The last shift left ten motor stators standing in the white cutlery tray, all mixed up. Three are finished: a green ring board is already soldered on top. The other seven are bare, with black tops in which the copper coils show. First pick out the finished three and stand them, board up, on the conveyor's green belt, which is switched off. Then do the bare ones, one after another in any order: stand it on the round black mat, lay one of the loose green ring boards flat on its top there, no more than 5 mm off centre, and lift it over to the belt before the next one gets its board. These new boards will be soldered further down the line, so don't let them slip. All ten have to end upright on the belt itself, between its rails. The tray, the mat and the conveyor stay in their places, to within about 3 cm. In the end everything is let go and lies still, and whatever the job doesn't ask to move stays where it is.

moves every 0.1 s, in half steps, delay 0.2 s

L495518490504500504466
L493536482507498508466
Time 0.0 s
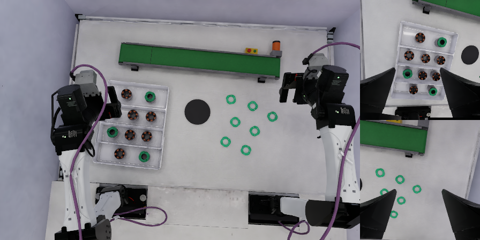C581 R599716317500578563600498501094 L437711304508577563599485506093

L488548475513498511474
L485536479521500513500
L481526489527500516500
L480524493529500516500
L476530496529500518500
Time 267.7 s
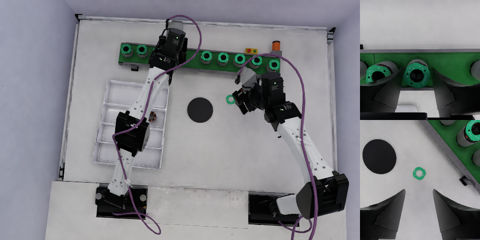C581 R557739314459577548576500565056 L493750365506576564599500490055

L502378494510500497500
L501372480510500495500
L498380462508500497500
L492398432
L492402414506500498500
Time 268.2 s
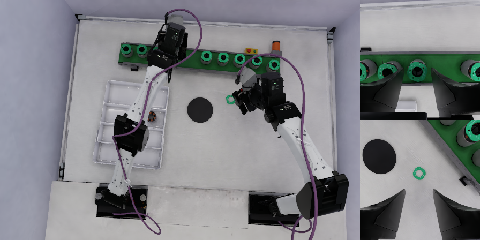C581 R557739314459577548576500565056 L493741366507575566599499490055

L488418403508502497511
L490426412516504495511
L489444421520506495508
L491458424520510495500
L491462428522512493500
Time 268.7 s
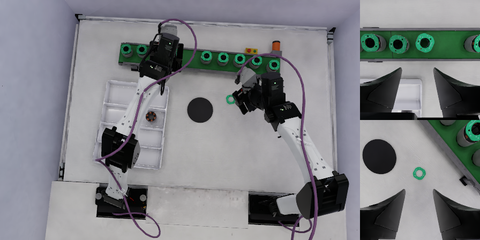C581 R557739314459577548576500565056 L486735348506578563600500490066

L493462430522514493500
L491462430522516493500
L492462432522516495500
L489466431522516495500
L489472429520516495500
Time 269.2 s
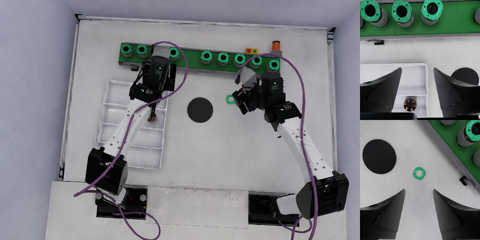C581 R557739314459577548576500565056 L481737332509576565599500486066

L485476427520516495500
L485478427518518495500
L483484427518518495500
L484488433516516497500
L489488455516512497500
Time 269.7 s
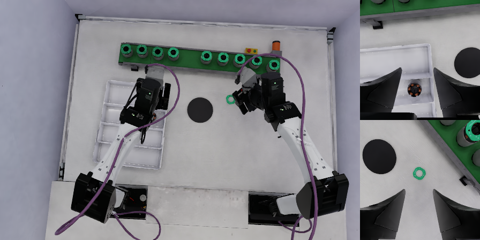C581 R557739314459577548576500565056 L477739317515573567598499479066

L492494464514510497500
L494498470514510497500
L492504466512510497500
L492500470510508497500
L497496482512508497500
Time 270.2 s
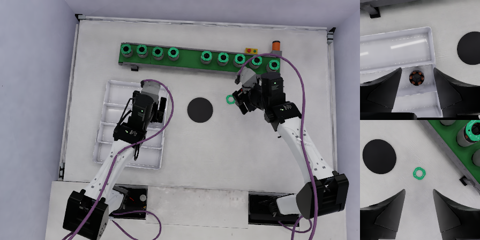C581 R557739314459577548576500565056 L474742308518571568597499475066

L499496490512506497500
L501500492510506497500
L501500492510506497500
L502498494510506497500
L502500494510504497500
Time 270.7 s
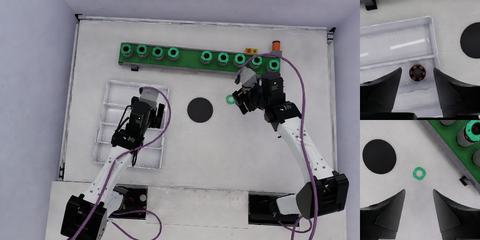C581 R557739314459577548576500565056 L472745305520570568596499473066

L502494496510504497500
L502488498510504497500
L504484500510504497500
L504484500508504497500
L502484498508504499500
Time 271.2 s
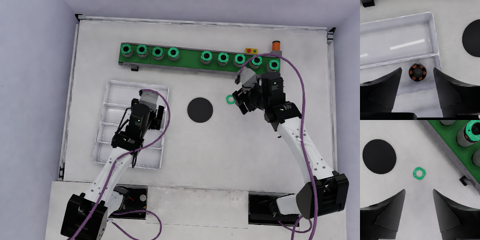C581 R557739314459577548576500565056 L472747304521570568596499472066

L502486496508504499500
L502486496506504500500
L502490498
L502496500
hold
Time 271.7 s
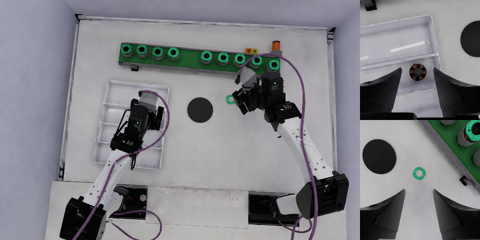C581 R557739314459577548576500565056 L472745304522567571596499471066

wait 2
L500522498494498502500
L498538494488498503500
L498542494486498505500
L497548492484498505500
L497544490486500505500
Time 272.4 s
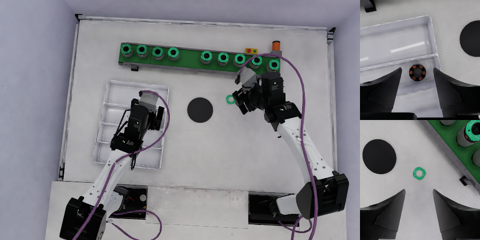C581 R557739314459577548576500565056 L472746304522568570596499470066

L497540490486498505500
L497536490488498503500
L497532492488498503500
L497532492490498503500
L497532492490498503500
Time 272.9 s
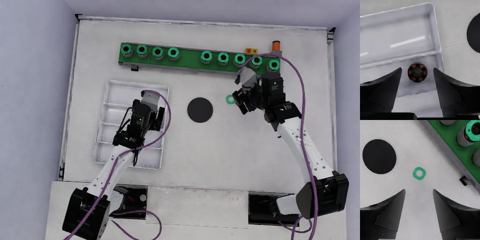C581 R557739314459577548576500565056 L472752303520573565596500470066

L497532492490498503500
L497528492490498503500
L497524492492498503500
L497518492494498502500
L498514494
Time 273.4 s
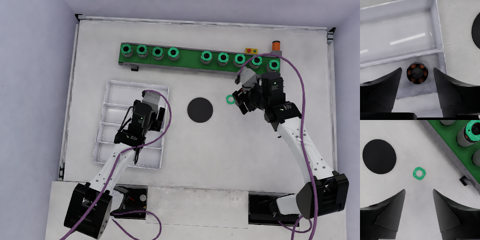C581 R557739314459577548576500565056 L472755302519575563596500470066

L498514494
L498514494
L498514494
L498510494
L500506498
hold
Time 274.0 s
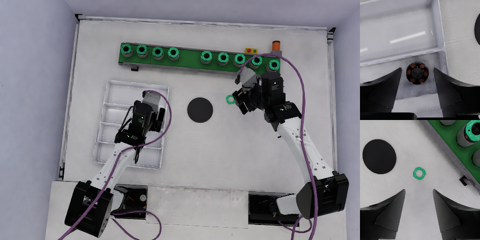C581 R557739314459577548576500565056 L471757301519577561596500470066

hold
hold
hold
hold
L500498502500500500490
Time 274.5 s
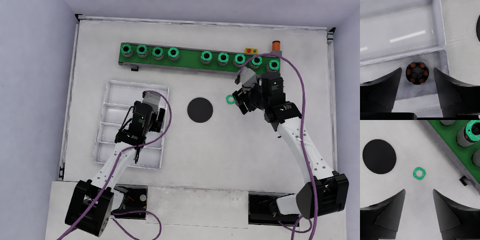C581 R557739314459577548576500565056 L471758301519577561596500471066

L500498502500500500490
L500498502500500500460
L500498502500500500460
L502498502500500500460
L500498502500502500460
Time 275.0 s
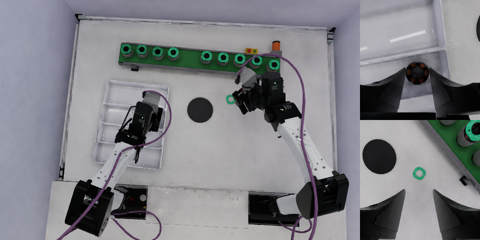C581 R557739314459577548576500565056 L471758301519577561596500471044

L500474500500502500460
L500452500500500500460
L502424500
L502398502
L503384508506502498490
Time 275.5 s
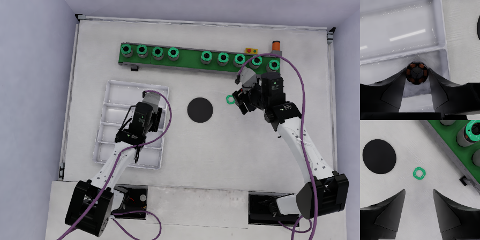C581 R557739314459577548576500565056 L471757300518579559596500471044

L502386506506502498490
L500422498
L499454492
L497474492
L500476496
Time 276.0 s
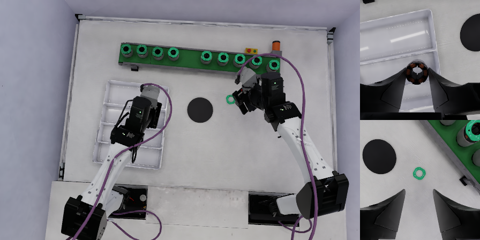C581 R557739314459577548576500565056 L472742302518578560596500471044

L502472504506502498490
L505468508508502497490
L505468510510502495490
L505472510510500497490
L502484506506500498490
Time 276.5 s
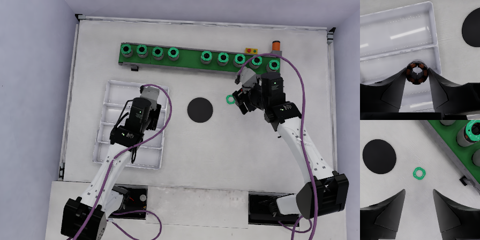C581 R557739314459577548576500565056 L471742300518580558596500471044

L500496504
hold
hold
hold
hold
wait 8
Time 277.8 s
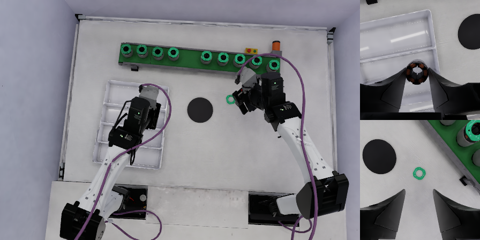C581 R557739314459577548576500565056 L471739301519577561596500471044

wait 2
L524500504502502500490
L549500509502504498490
L575498513504508496490
L593494516508508493490
L597490518510506493490
L595488520510502493490
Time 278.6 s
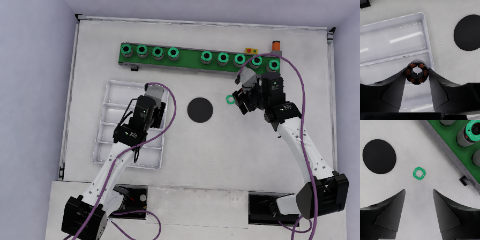C581 R557739314459577548576500565056 L479740303522577560594499466044

L594488522510502493490
L594488522509500491490
L592488520509500491490
L593488520509500491490
L593488520509502491490
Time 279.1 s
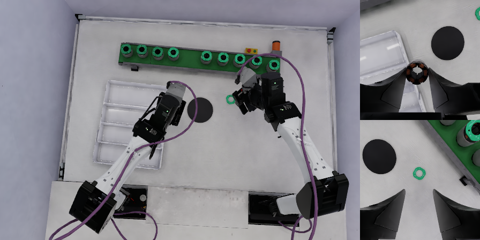C581 R557739314459577548576500565056 L497740306528574561592498460044

L595486520509502491490
L595490518509502491490
L595490518510502493490
L585512512504500496490
L571530509500500500490
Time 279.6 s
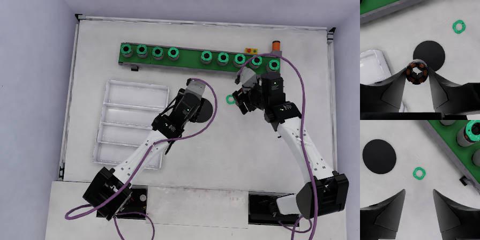C581 R557739314459577548576500565056 L515740310534571562589496455044

L544530505
L522538499496496504490
L510534495496496506490
L510530497496496506490
L510524495498496504490
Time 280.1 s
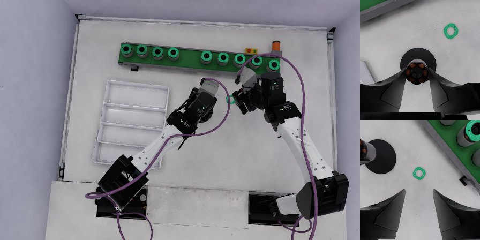C581 R557739314459577548576500565056 L522747311534573559589497454044

L510522493498496504490
L508516493
L508516493498496502490
L506518494498496504490
L505514492
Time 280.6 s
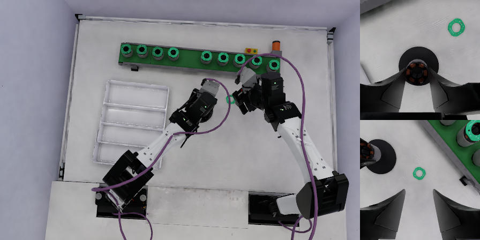C581 R557739314459577548576500565056 L522752311532575558589498454044

L506512494
L506512494498496502490
L508512493
L505510492
L508504493
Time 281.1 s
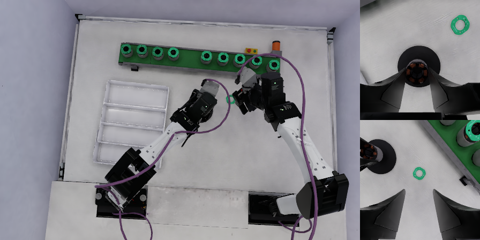C581 R557739314459577548576500565056 L522756311530577556589499454044

L508498493
L508498493
L508498493
L508498493
L506498494
L504498496
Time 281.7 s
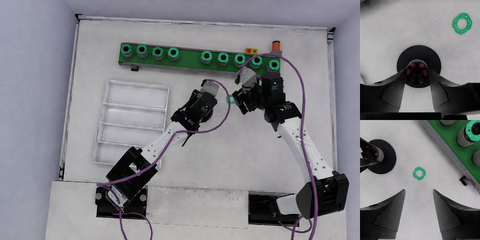C581 R557739314459577548576500565056 L522757311530577556589499455044

hold
hold
hold
hold
hold
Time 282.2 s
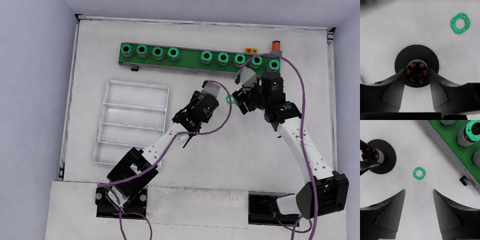C581 R557739314459577548576500565056 L523757310529577557590499456044

L498512498498502504490
L496526496494502506490
L496526496494502506490
L496522496496502506490
L496512496
L496510496
L496508496498502504514
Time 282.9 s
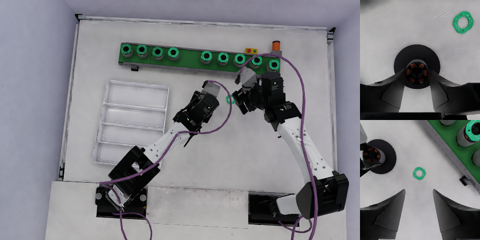C581 R557739314459577548576500565056 L523758310528578556590499456044

L496506496498502502513
L498500498498502502513
L498494498500502500500
R498510504500514500516 L493476486
R495518510500526502516 L484464473
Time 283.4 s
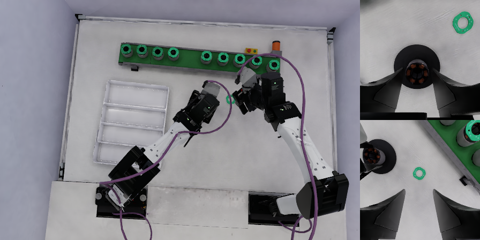C581 R557739314459577548576500565056 L523758311528577557590499456056

R491530517502542502512 L477442461
R487540517500550500500 L471422450
R481550517500556500500 L469414450
R483554523500560500500 L467420452494500506500
R491568523500562500500 L456440469491498509500
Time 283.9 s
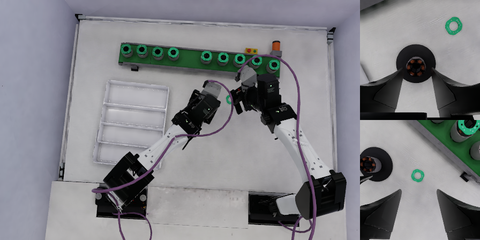C581 R556742316468577556587500549072 L523746308531574559589498455056

R495578522500564500500 L449448485491498509500
R499578518502552500500 L432458502492498507500
R501572514502540500500 L417466513494500504500
R503548510504526500500 L404474526
R503526508504516500500 L402484528496504502500
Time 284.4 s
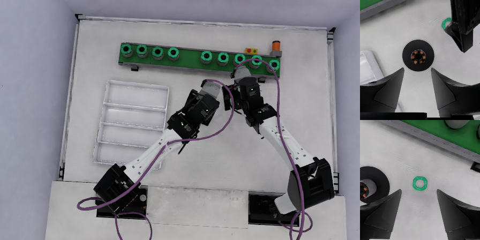C581 R553753319484578561597501524072 L519738307529576558590500456056

R500512506506510500500 L407498522494508504500
R500510502504506498500 L415510512492510505500
R500512498 L436516498492512505500
R500524496 L445520494492510503500
R500532494 L453518493494510502500
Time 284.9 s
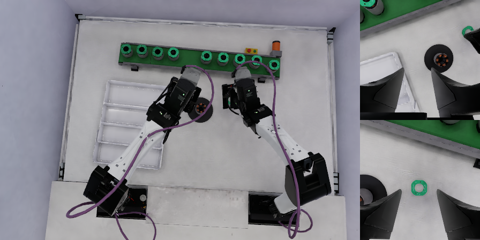C581 R553756321489576564599502516072 L502734317526575560591501459056

R502536496 L454514495494510500500
R502534498 L456512497496508500500
R502522500 L468508494496508498500
R500516502 L475512490496508498500
R500514502 L479514487496508498500
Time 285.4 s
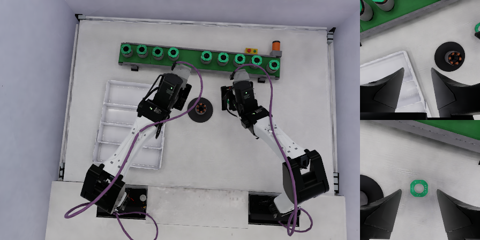C581 R553760320490577563599501515072 L495735320526577559591501458056

R500516500 L477518487496506498500
R502518498 L475520490496504498500
R502520496 L475520490
R502518498 L477520489498504498500
R502514498 L481516487496506498500
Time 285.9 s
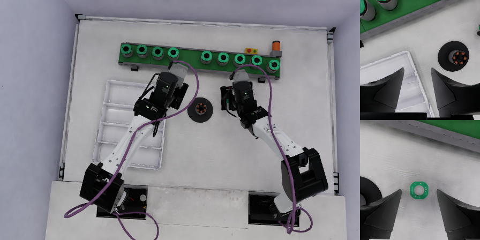C581 R553762321490576564599501515072 L493737321527577558590501457056

R502512498 L485514485496506498500
R502510498 L489510485496506498500
R502510498 L489510485496504498500
R502510496 L489510485
R502510496 L489510485
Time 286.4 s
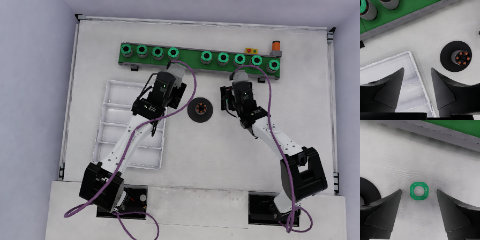C581 R553762321490576564599501515072 L492737321528576558590501456056

R502506496 L489508485
L493502488
L498496494
L500496498
hold
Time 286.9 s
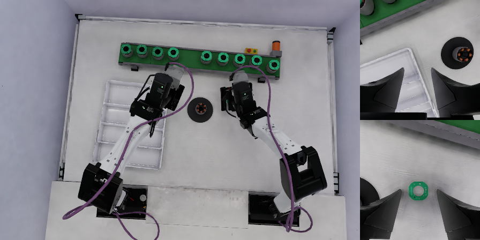C581 R554763320490577564599500515072 L490739319529577557589500455056

hold
hold
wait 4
R498502498500500500460
R498504498500500500460
R498504498500500500460
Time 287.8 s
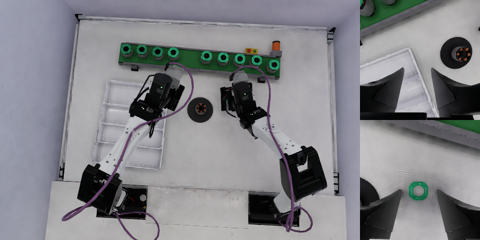C581 R554763320491576564599500515062 L491738319530577557589499455056

R498504498498500502462
R500502498498500502462
R500504498498500502462
R500480498
R500458498
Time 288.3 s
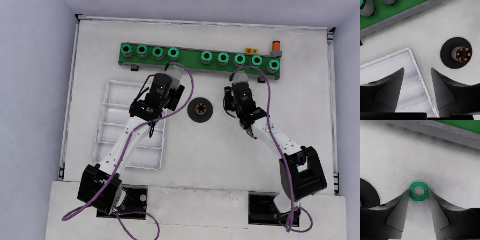C581 R553763321491576564599500514039 L490738319529577557589499455056

R498432496498498500490
R494406494498496500490
R484382493500490502490
R470364496506484506490
R453370485508474505490
R442386472506466504490
R431414458504458502490
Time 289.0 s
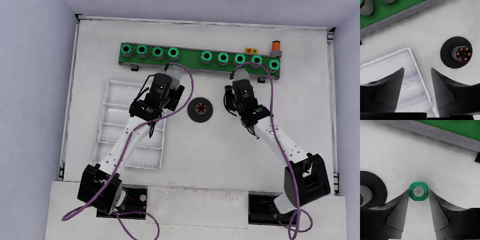C581 R552754318490578561599500516039 L490738319529577556589499455056

R423430455504452502490
R421442453506450502490
R423446457506450504490
R444448470508462503490
R452454475508466503490
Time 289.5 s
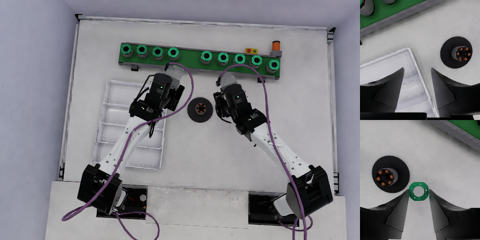C581 R538747309475579556592500540039 L490738319529577556589499455056

R461456479508470503490
R461460479508470503490
R463460478508472503490
R471462484508478505490
R477466489508482505490
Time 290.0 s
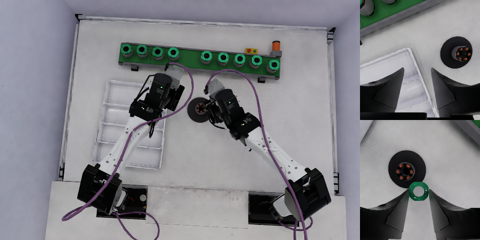C581 R531747304467579551584500554039 L490738319529577556589499455056

R481468491508484505490
R481472491508484505490
R479474491508484505490
R478474493508484505490
R480472497508486505490
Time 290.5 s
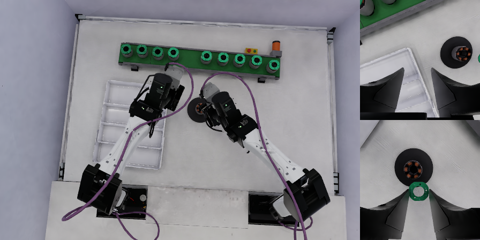C581 R529748301464580549581501559039 L490738319529577556589499455056

R484470501508488505490
R488472503508490505490
R490472503508490505490
R490472503508490505490
R490472503508492505490
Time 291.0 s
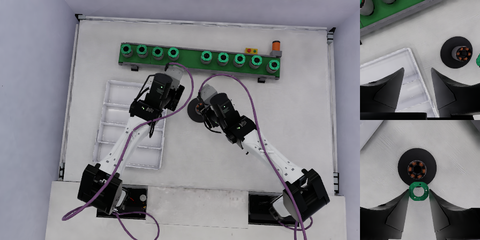C581 R527748301463580548579500561039 L490739319529577556589499455056

R492472503506492506490
R494474502506496506490
R496480502504496504490
R498488502
hold
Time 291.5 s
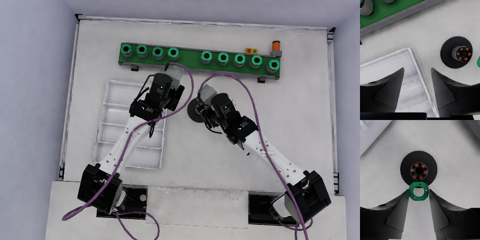C581 R526745301459577549577500564039 L490739319529577556589499455056

R502504502
R502504502
R502504502
R502504502
R502504502
R502504502
R502504502
R502504502
R502504502
R487506517
R476508530
R472508534
R474516532
R479518521
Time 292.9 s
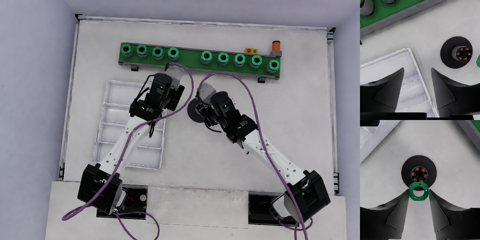C581 R523744304458576549576500565039 L490739319529577556589499455056

R479516519
R483512517
R485512513
R489514509
R489516509
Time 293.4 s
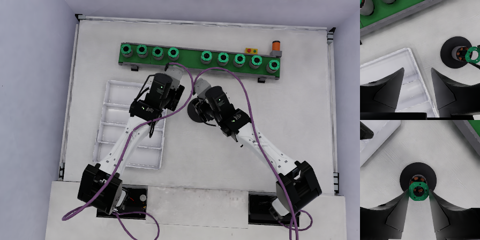C581 R521748307459577548576500565039 L490739319529577556589499455056

R489514509
R489516509
R490518507
R490516505
R492514503
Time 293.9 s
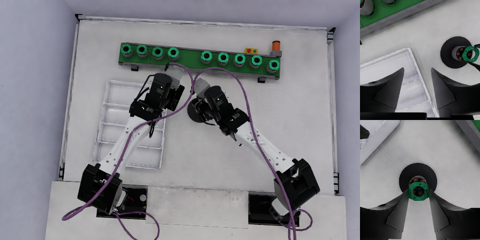C581 R521749308459577548576500565039 L490739319529577556589499455056

R494516500
R494516498
R496516498
R496516498
R496516498
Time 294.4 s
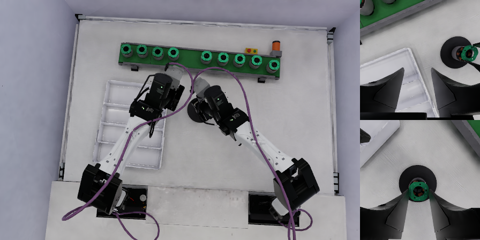C581 R521749308458577549576500565039 L490739319529577556589499455056

R498514496
R500508496
R502504496
hold
hold
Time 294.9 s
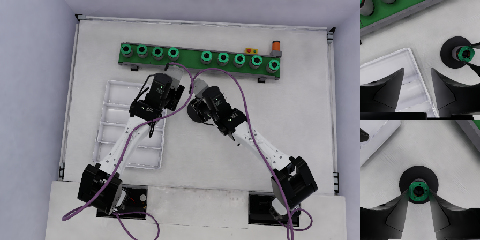C581 R520751308458577548576501565039 L490739319529577556589499455056

hold
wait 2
R500498500502502500518
R500498500502502500518
R500498500500500500518
R498494502
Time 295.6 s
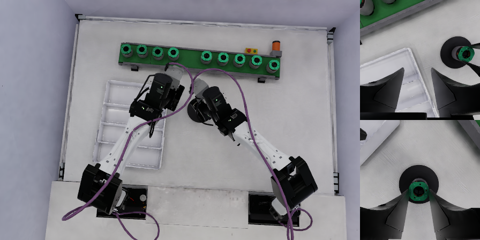C581 R520752308459577549577500564054 L490739319529577556589499455056

R496480504504500504500
R496468504506500506500
R496456506508500505500
R494444506510500507500
R506428494510500507500
R519416481510500507500
R524402474508500505500
